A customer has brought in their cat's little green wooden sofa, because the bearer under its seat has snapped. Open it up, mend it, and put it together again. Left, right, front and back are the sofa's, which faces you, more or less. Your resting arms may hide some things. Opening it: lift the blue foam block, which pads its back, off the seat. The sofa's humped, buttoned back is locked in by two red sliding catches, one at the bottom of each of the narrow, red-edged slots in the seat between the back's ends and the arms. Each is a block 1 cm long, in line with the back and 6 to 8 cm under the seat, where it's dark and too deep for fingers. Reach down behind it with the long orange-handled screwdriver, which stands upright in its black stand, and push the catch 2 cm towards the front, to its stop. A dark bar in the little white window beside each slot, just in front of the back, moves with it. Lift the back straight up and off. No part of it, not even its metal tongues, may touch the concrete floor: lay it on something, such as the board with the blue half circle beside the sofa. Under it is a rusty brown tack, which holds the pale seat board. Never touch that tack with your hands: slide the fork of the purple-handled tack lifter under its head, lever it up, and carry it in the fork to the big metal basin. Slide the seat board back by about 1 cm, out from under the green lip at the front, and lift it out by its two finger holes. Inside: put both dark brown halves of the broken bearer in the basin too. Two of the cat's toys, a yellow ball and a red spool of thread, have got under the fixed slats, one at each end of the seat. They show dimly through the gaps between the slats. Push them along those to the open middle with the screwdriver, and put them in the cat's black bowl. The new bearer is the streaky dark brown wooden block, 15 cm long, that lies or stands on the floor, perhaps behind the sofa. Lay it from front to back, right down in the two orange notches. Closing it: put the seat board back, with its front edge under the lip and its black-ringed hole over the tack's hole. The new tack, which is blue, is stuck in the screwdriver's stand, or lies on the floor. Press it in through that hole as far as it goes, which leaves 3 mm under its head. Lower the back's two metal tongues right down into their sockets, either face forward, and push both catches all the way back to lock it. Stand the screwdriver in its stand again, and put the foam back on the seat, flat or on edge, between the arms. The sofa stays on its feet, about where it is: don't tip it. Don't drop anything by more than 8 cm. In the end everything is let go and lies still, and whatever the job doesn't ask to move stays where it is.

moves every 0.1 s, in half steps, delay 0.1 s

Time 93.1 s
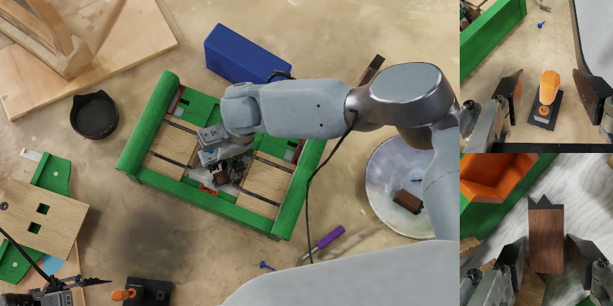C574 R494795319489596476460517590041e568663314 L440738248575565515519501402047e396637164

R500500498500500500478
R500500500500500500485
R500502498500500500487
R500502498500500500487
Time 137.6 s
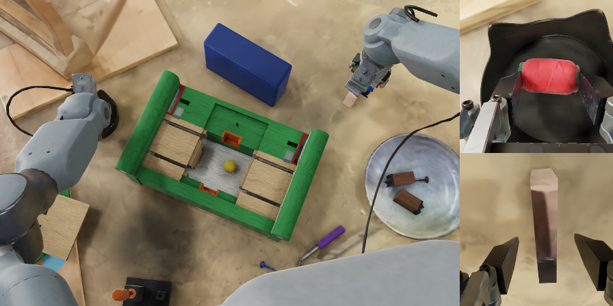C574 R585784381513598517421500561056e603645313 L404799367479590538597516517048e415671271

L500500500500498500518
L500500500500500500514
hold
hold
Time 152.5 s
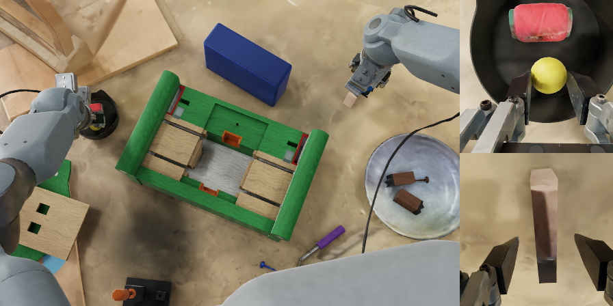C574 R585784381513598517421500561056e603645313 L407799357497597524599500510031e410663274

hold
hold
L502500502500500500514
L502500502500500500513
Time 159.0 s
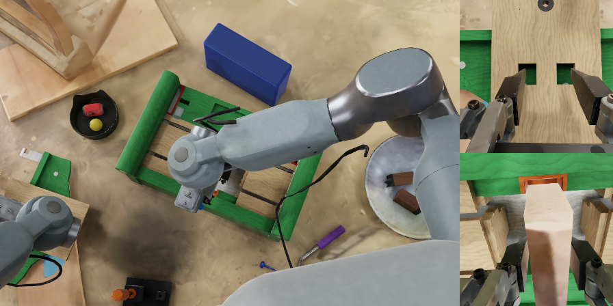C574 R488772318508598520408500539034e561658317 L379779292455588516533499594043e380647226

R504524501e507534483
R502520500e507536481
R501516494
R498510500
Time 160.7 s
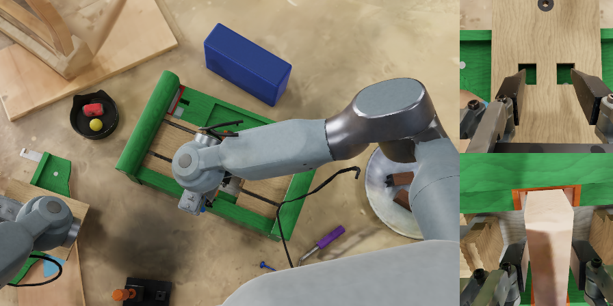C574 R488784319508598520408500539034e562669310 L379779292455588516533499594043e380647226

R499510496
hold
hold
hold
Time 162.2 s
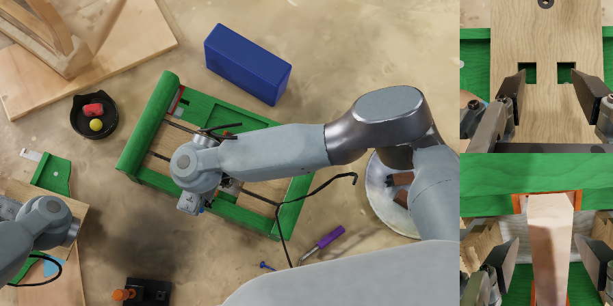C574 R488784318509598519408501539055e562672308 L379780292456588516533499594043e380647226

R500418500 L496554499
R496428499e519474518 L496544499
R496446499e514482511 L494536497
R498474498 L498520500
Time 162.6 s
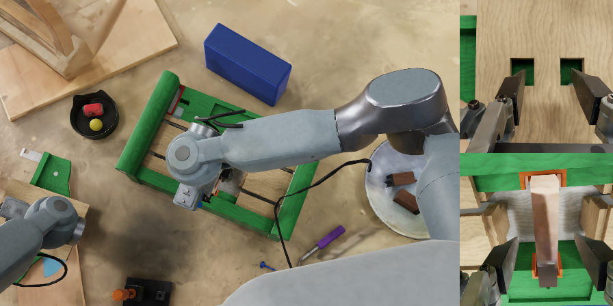C574 R488769318509598519408501539055e565665313 L378790293456588515533500595043e383654230

R500492502 L500508498
Le503508494
hold
hold
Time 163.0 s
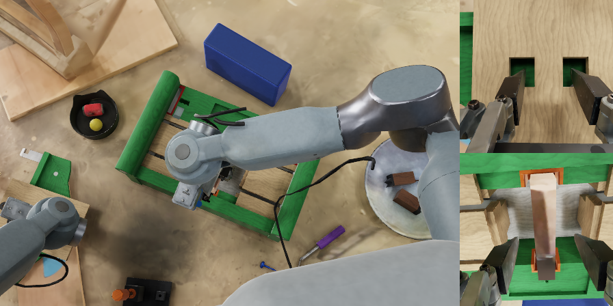C574 R488767319509598519408500539055e566664313 L378791293456588515533500595043e384655230

hold
hold
hold
hold
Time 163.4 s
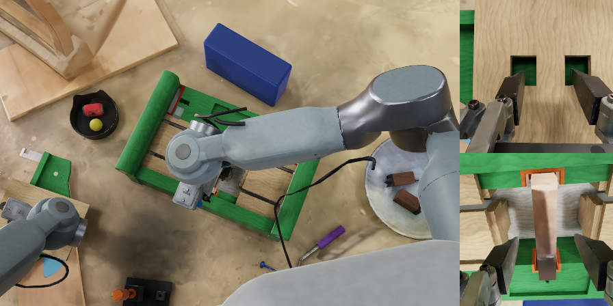C574 R488767318509598519408501539056e566664313 L378792292456589515532500595043e384656230

hold
hold
hold
R509494518499512508500 L500500498498500500471
R520488536495522515500 L500500500500500500471
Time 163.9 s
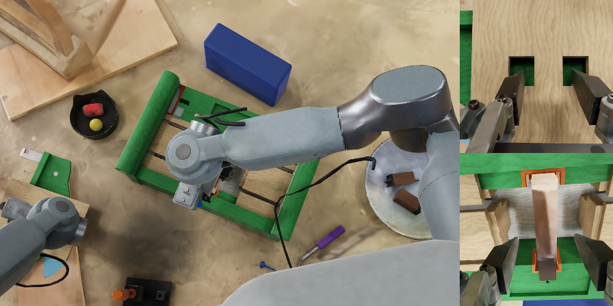C574 R488767319508598519409500540056e568665313 L378792293456589515532500595039e384656230

R539480570494538523500 L500500502500500500480
R544474587491550531500 L498500500500500500489
R554472601490556535500 L500476500500500500489
R553470603490556535500 L500450500500500500489
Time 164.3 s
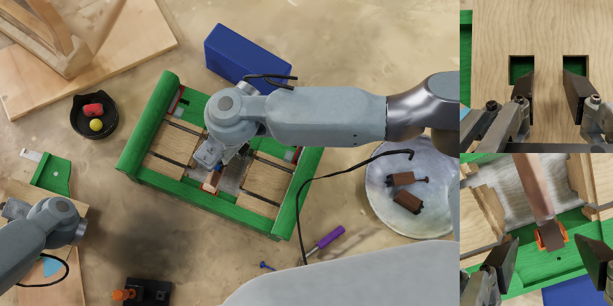C574 R496763333494599513426487566056e586665310 L379791292456589514532501595026e383655229

R556470601490558535500 L516418511502506498490
R557470605492558537500e574524446 L535398520502510498490
R561474608490558535500e560528445 L581410536505522495490
R561474606488560534500 L617428549508532491490e496490487
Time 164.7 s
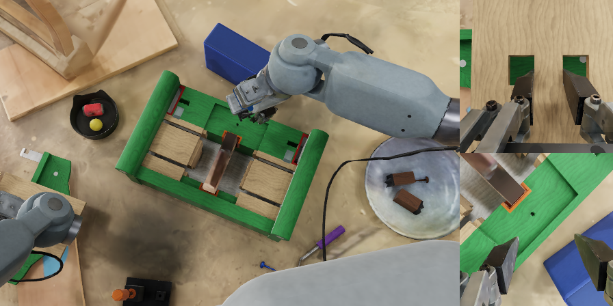C574 R507757353473596512463478590056e604668300 L382775294457588517537500593026e380647225

R559472608490560537500 L634440545506534489490e501504494
R565474609490560535500 L629440542506532491490
R565476607490560535500 L628442544505534493490
R565474609490560535500 L633442551506538491490
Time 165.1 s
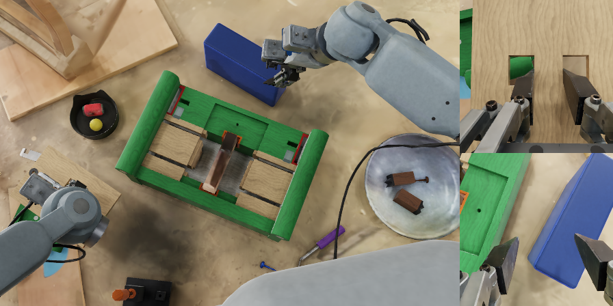C574 R518750375454587520510483598056e610673292 L407763304467590530558495581026e380647226

R566478601490556533500 L634452547505542495490
R561478596491552531500 L632460547504546499490
R541486570492538523500 L641476543502554500490e523542543
R528492549493528517500 L636484546503558505490e529548546
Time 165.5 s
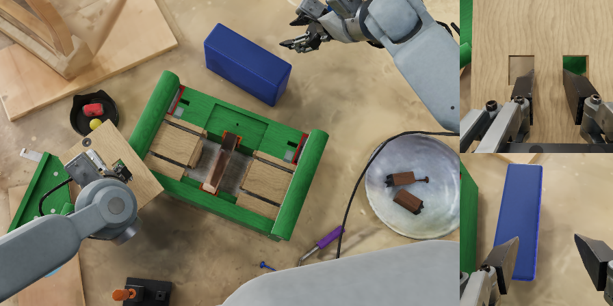C574 R530745394446577534548496588056e610677288 L434754314480589541581491558026e383651234

R510498522496514510500 L638502538501560506490
R505502507 L636510538500564510490
L629516540502568513490
L629516542504568513490
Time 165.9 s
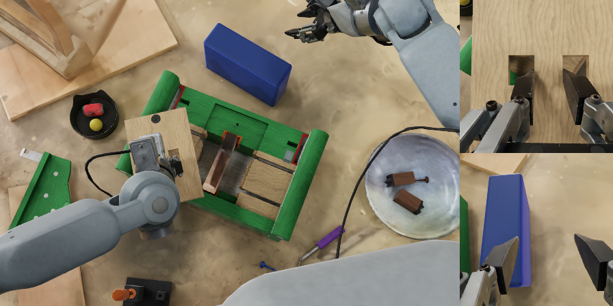C574 R532744399445575537556500583056e609678288 L463755322496588547599496515026e390660246

Re507490505 L623522539502566514490e555532570
Re509488508 L623522539502564514490e560526573
L582544530503542509490
L543564522501524506490
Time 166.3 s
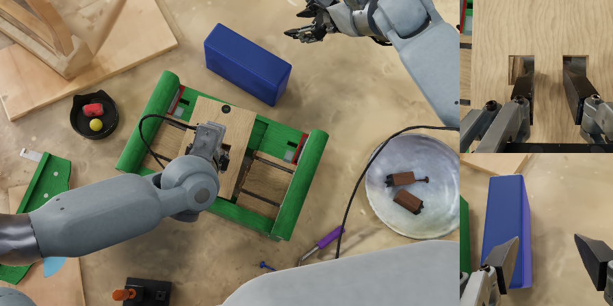C574 R532744399444574537556501583056e609677288 L487759329510588547596505471026e400665260

L505570505499510506490
L500556502
L494534497
L498510500
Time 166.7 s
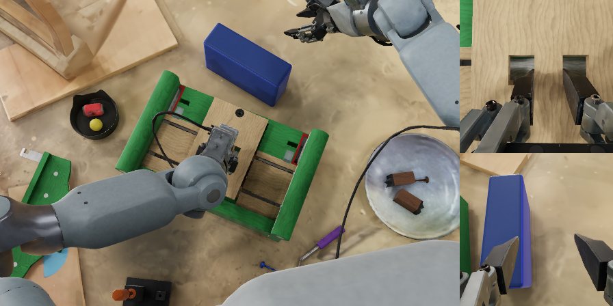C574 R532744399444574537556501583056e609677288 L493771331513588547592507461026e406668264

hold
hold
L502510500
L502520498
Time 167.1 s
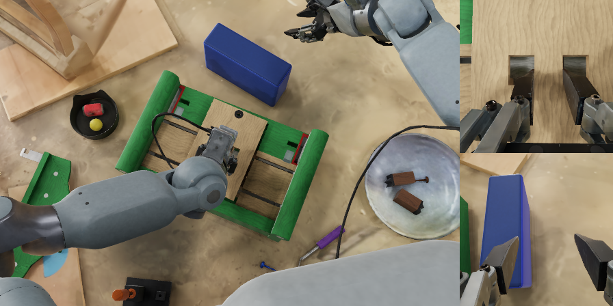C574 R532744399444574537556501583056e610677288 L492772331513588547592507461026e406669264

L499524496
L499522496
L498510500
L500504498
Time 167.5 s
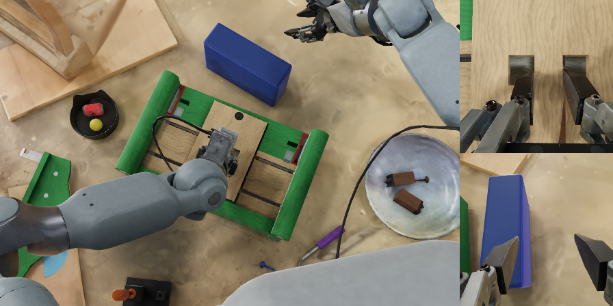C574 R532744399444574537556501583056e610677288 L492776331513588547592507461026e408670264

hold
hold
L500482500
L500462500
R487508480494506497500 L500432502
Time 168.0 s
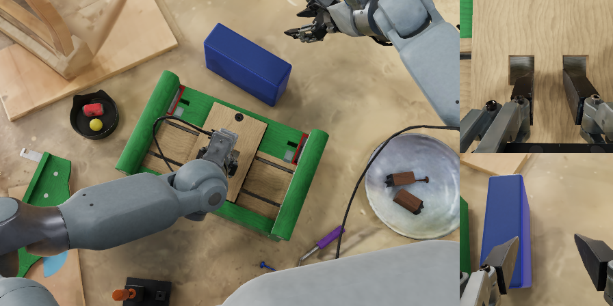C574 R532744399444574537556501583056e610677288 L492774331513588546592507461026e407670264

R472514461491512494500 L499414504500498498490
R442524425485518491500 L462418499501488496490
R422530401480524488500e553394558 L423430497503478496490
R428548376473528477500e530378582 L382460490500468498490
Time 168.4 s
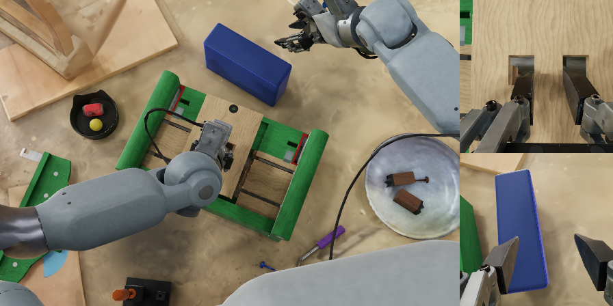C574 R525746392450578538565505576056e611675289 L487760330511588547594506467026e400664260

R425566347468532472500e490408581 L372476488501466496490
R423574324462540471500e457466560 L361488484501462496490
R422570318462546471500e429520536 L363490482499462496490
R410554314466556476500e408560515 L365490483499464496490
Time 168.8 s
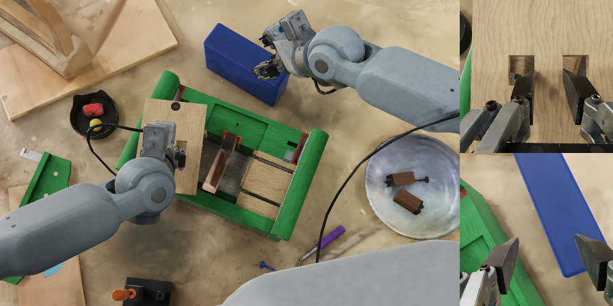C574 R513754373467588534581508558056e610665298 L459756328500588548600504493026e388656246

R408538318469564480500e392580500 L360488486501462496490
R417526323472572487500e389588485 L367490485501464496490
R425512337477574492500e391582475 L376490487500466498490e479472435
R433502369484568497500 L404494492500474498490e488484453
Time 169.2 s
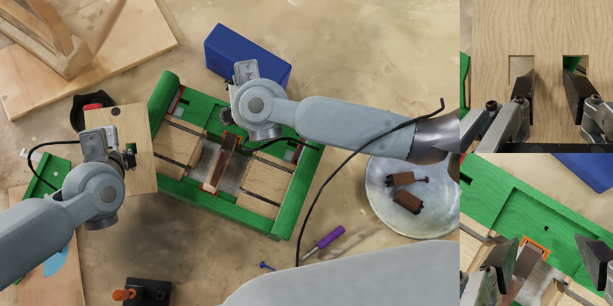C574 R499761343493596527599504512056e592676299 L432754325490588547598500519026e381648233

R451498398490568496500 L434496495500482498490
R458528416492556497500 L468498497500492500490
R466556437494542497500e436506505 L488498500
R489574468497524495500
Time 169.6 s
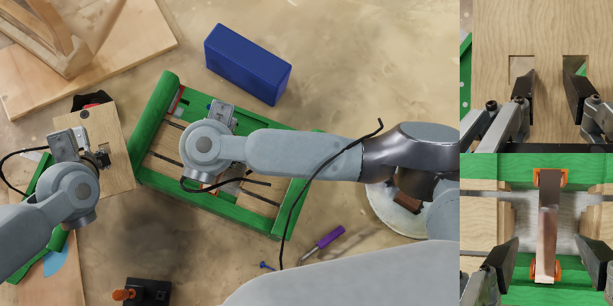C574 R489765323506598520594502466056e575684297 L421753324486588545596500530026e380645227

R495574493
R504570501
R502562498e490500500
R498550498e488494508
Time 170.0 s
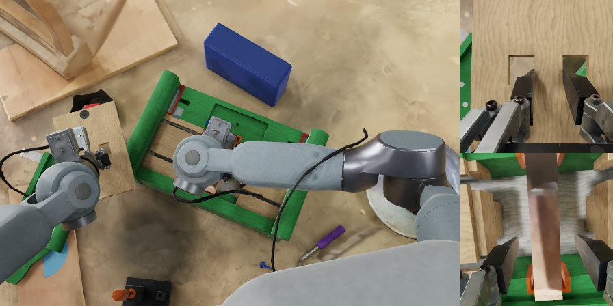C574 R489779320508598519592500460056e570686295 L421753324486588545596500530026e380645227

R497538504
R496520501
R497508495
R495500495
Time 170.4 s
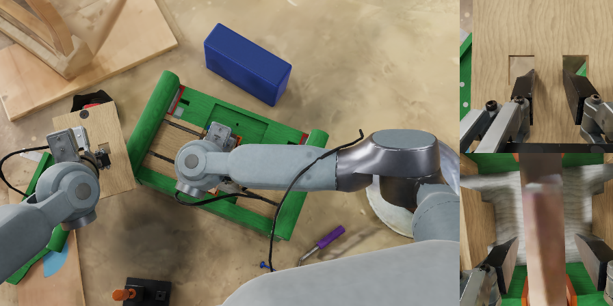C574 R489785321509598519592499460056e569686296 L420753324486588545596500530026e380645227

R492500497
R492500497
R492500497
R496500497
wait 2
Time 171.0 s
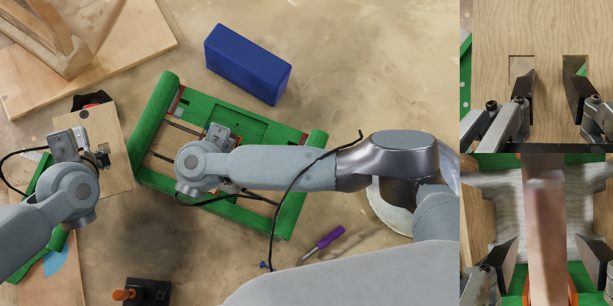C574 R489785320509598519592500460056e568686295 L420753324486588545596500530026e380645227

hold
R498500500500500502468
R498500500500500502468
R502500500500500500478
R502500502500500500490
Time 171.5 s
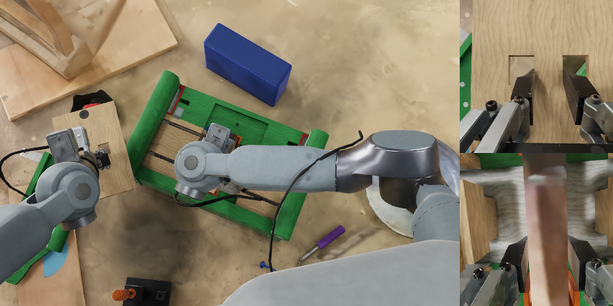C574 R488785320508598519592500460034e569686295 L420753324486588545596500530026e380645227

R502500500500500500490
R502500500500500500490
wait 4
R500488502
R498478502
R493462503
R496454501e503472531
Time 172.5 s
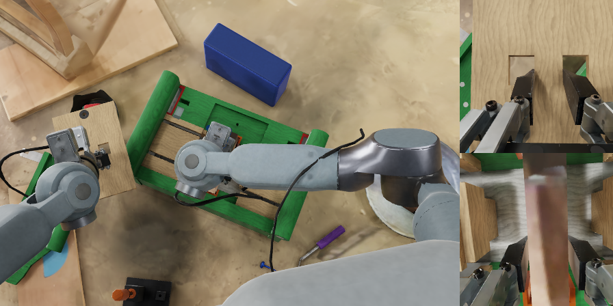C574 R489783320508598519592500461034e569685297 L420753324486588545596500530026e380645227

R494442501e506462538
R495434505
R510420512502496500490
R525408521
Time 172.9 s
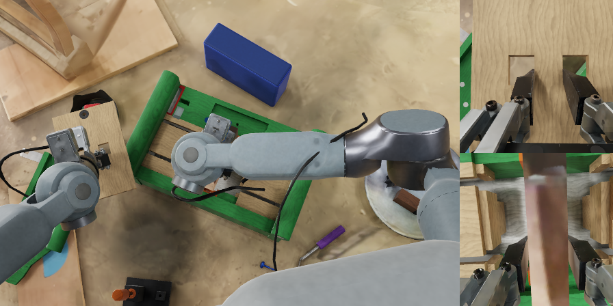C574 R489771320509598519592499461034e572678303 L420753324486588545596500530026e380645227

R550400541502494502490e563424549
R566400554502490502490e579410548
R594432577504488501490
R604466577502488500490
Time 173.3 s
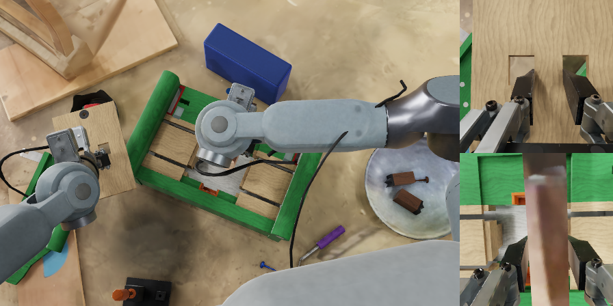C574 R502753330507598519594500465034e586665310 L420753324486588545596500530026e380645227

R616488579500488500490
R612492580500488500490e591442487
R614494583502490500490e584442482
R617496585502490500490
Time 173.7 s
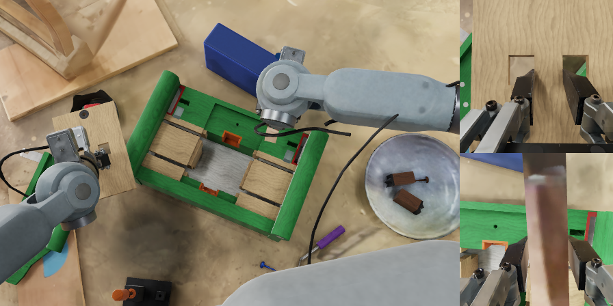C574 R525751345505598519597500475034e606655307 L420753324486588545596500530026e380645227

R622502584500490498490
R622506584500490498490
R614528583502490498490
R614550581502492498490
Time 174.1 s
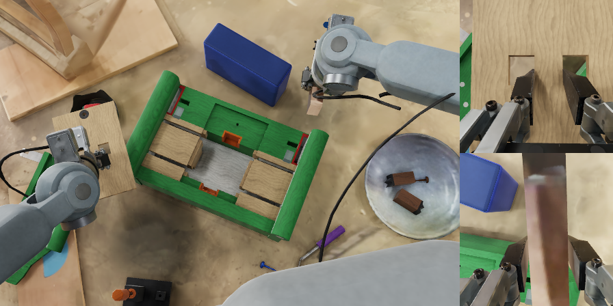C574 R548752362502598520599501484034e618648302 L420753324486588545596500530026e380645227

R601582564500494498490e504524487
R596602557498496498490e487538494
R578616544498496498490
R568616542500498498490
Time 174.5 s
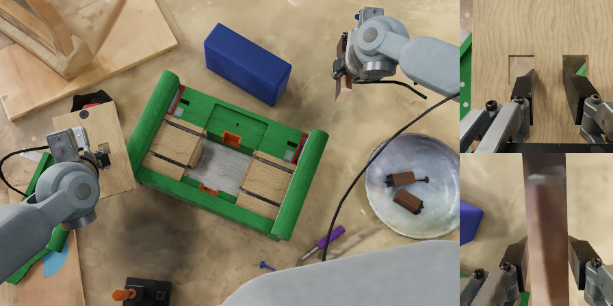C574 R567769375501598521600501491034e619651300 L420753324486588545596500530026e380645227

R550612525
R540602517499500496490
R521584510
R511572504
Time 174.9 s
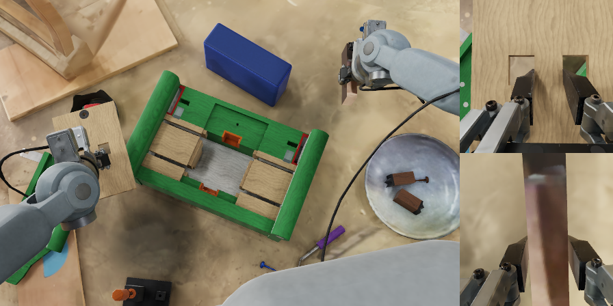C574 R575790380501598521600501493034e610660302 L420753324486588545596500530026e380645227

R508554503
R508540501
R506520503
R504506503
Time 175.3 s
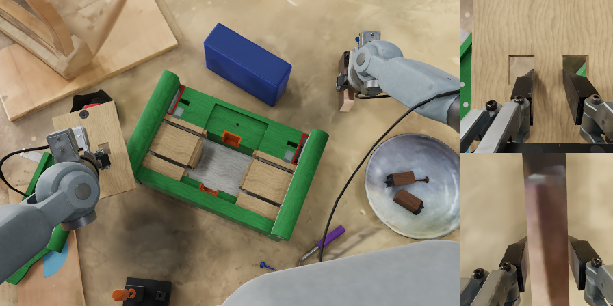C574 R576800380502598520600500492034e603666303 L420753324486588545596500530026e380645227

R499500504
R497500504
R497500504
R497500504
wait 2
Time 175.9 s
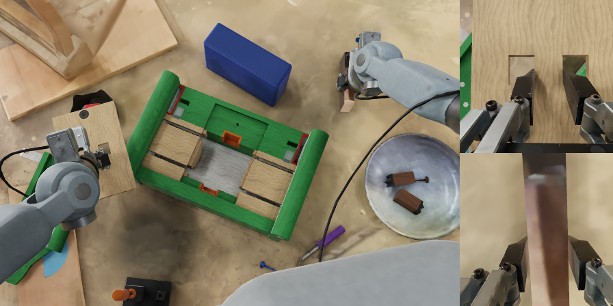C574 R576801380502598520600500492034e602666303 L420753324486588545596500530026e380645227

hold
R498500500500500500527
R498500500500500500527
R500500500500500500520
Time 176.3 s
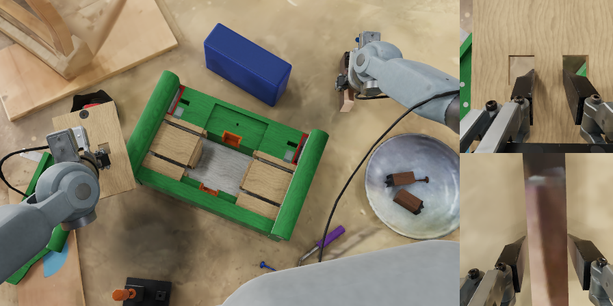C574 R576801380502598521600500492047e602666303 L420753324486588545596500530026e380645227

R500500500500500500506
hold
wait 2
R500500500522500500500
R500500502545500498500
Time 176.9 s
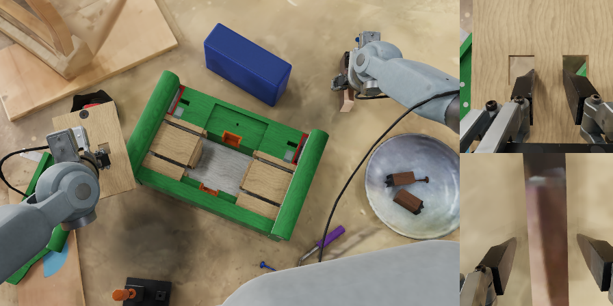C574 R576800382502597525600500492060e603667302 L420753324486588545596500530026e380645227

R498508477551498497500
R486508477555496497500
R488508478555496497500
R497512479554498495500
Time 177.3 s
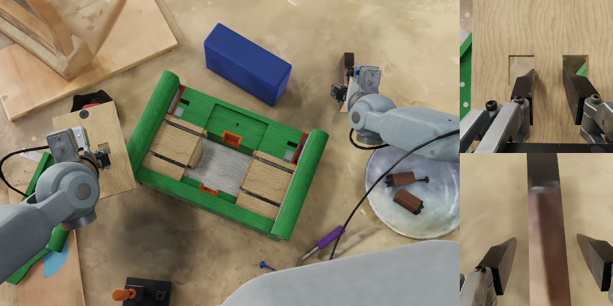C574 R576799384505578563600500492060e611671293 L420753324486588545596500530026e380645227

R499512484552500495500
R504512489550500494500e443584441
R514512492546502494500e432586436
R524514490541504495500
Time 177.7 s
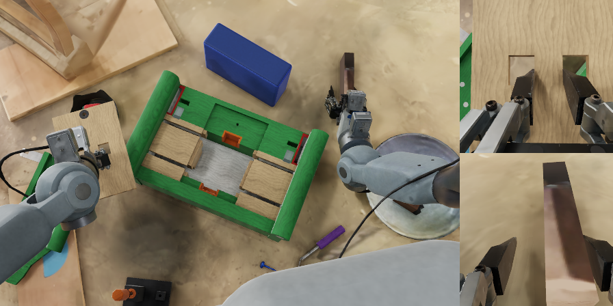C574 R573799383505547588600501495060e603685283 L420753324486588545596500530026e380645227

R521510494521504496500
R530510493503506496500
R520498503
R508500501
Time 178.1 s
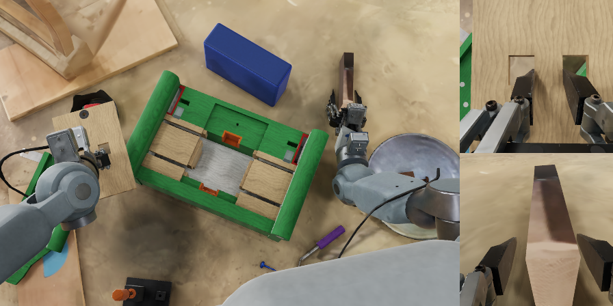C574 R575800381507534594600500493060e593694276 L420753324486588545596500530026e380645227

R506500501
R506500501
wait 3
R502500500500500500464
R502500500500500500464
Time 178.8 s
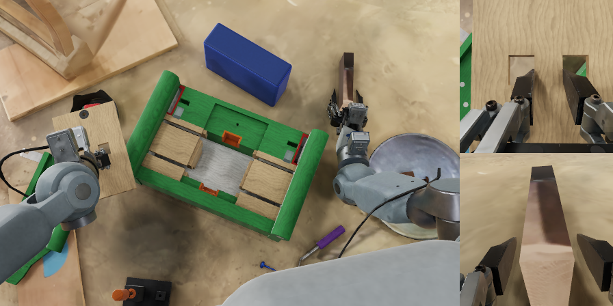C574 R576800382507534594600500493055e593694276 L420753324486588545596500530026e380645227

R502500500500500500474
R500500500500500500490
R500500500500500500490
R500500500500500500490
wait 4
R507482497494502501490
R513462494489506502490
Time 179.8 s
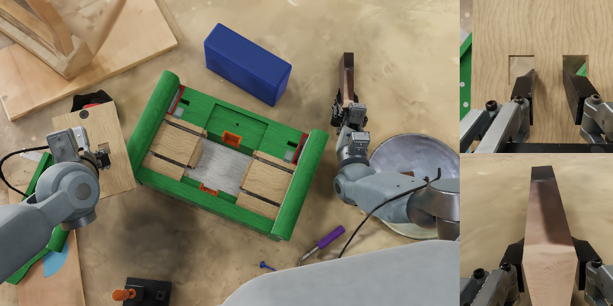C574 R576800381508535593600500492034e596692277 L420753324486588545596500530026e380645227

R527440484472516507490
R522430475455524513490e626414499
R520422477454528518490e605420492
R518426479455532523490
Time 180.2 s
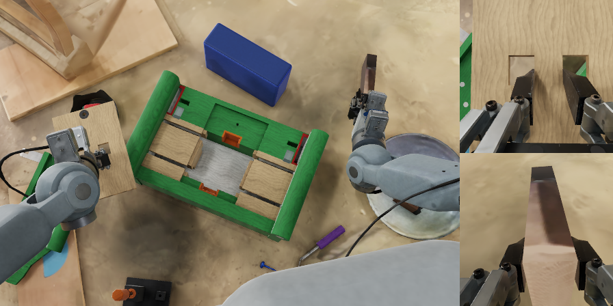C574 R588790377521558579597498476034e616679279 L420753324486588545596500530026e380645227

R522440479457534523490
R528444489463536524490
R535456488465536524490
R543462487465538524490
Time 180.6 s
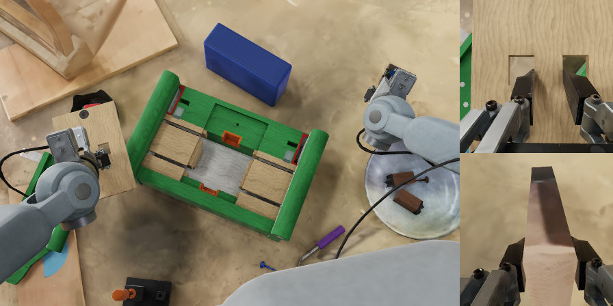C574 R596781370526584548587501451034e627667279 L420753324486588545596500530026e380645227

R547466488467540527490
R550470490471542529490
R557476489473544530490e507494495
R557482487475544530490e503502494
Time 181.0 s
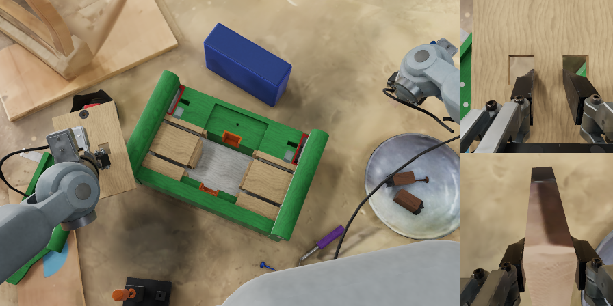C574 R604775365516597518568503427034e630662280 L420753324486588545596500530026e380645227

R551492485478544531490
R552500483480542531490
R554506483484542532490
R554510483487542530490e488530488
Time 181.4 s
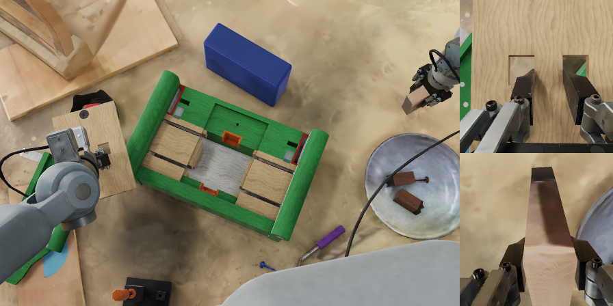C574 R612774362493600500542503409034e630663279 L420753324486588545596500530026e380645227

R550514480486542532490e479540490
R538518480488542536490
R533522485492530523490
R524528490494518511490
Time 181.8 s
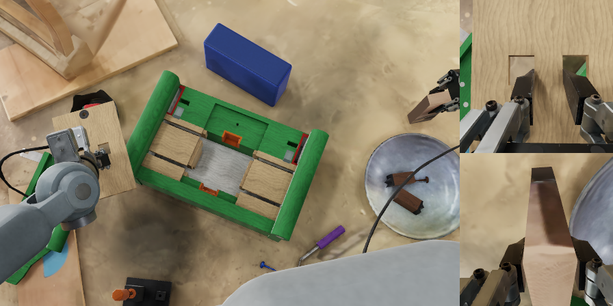C574 R621776358470595497515501401034e627668279 L420753324486588545596500530026e380645227

R500526498499508506490e465530512
R498522502e468530507
R491510503
R496504501
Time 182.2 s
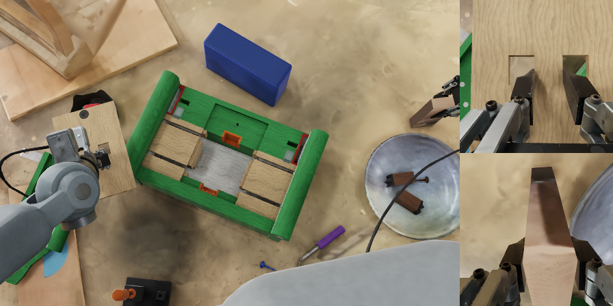C574 R623780358467594497510501400034e622672281 L420753324486588545596500530026e380645227

hold
hold
R496500501
R494500501
